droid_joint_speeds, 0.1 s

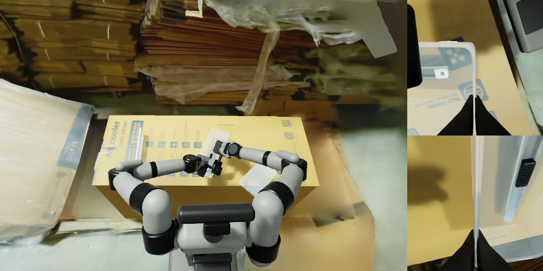R joints -57 34 -82 -87 -55 3 -50, 503 -102 81, 43 -7 -90, 39 91 12, 2. L joints -50 34 -80 -110 -18 42 -53, 377 14 86, 8 -15 -98, -91 38 -13, 2. Camera -155 47 1221, 55 -3 -83, -2 -100 2

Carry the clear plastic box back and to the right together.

[0.01, 0.17, 0.09, 0.12, 0.09, -0.09, 0.12, 1.00, 0.00, -0.43, 0.04, 0.37, -0.14, -0.10, -0.13, 1.00]
